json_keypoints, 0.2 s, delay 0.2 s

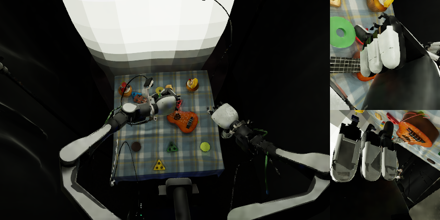R 403 -220 67, 2 42 -91, -87 -44 -22, 93, tips 37 135 71, 40 13 87, 26 79 3, 39 82 -12, 57 74 -22. L 548 18 74, 59 0 -81, -3 -100 -2, 42, tips 22 -106 82, 23 -41 88, 19 -76 14, 35 -76 4, 52 -75 -7. Camera 71 33 1095, 37 -2 -93, -6 -100 -1
{"right": {"points": [400.9, -269.8, 176.4, 452.3, -194.9, 79.7, 353.8, -244.5, 55.0], "thumb": [36.5, 135.3, 71.1], "index": [39.6, 13.4, 87.2], "middle": [25.9, 79.4, 3.5], "ring": [39.2, 82.0, -12.1], "little": [56.6, 73.7, -21.7]}, "left": {"points": [477.2, 17.6, 170.8, 546.7, -13.5, 73.0, 548.7, 48.8, 74.5], "thumb": [22.3, -105.7, 81.6], "index": [23.2, -41.4, 87.6], "middle": [18.7, -76.0, 14.2], "ring": [35.1, -75.5, 3.6], "little": [51.8, -75.0, -7.0]}}

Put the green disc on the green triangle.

{"right": {"points": [400.9, -269.8, 176.4, 452.4, -194.9, 79.8, 353.9, -244.5, 55.0]}, "left": {"points": [416.2, 17.3, 177.7, 482.3, -18.7, 80.1, 490.8, 37.2, 81.6], "thumb": [22.2, -106.4, 81.7], "index": [23.2, -41.2, 87.6]}}
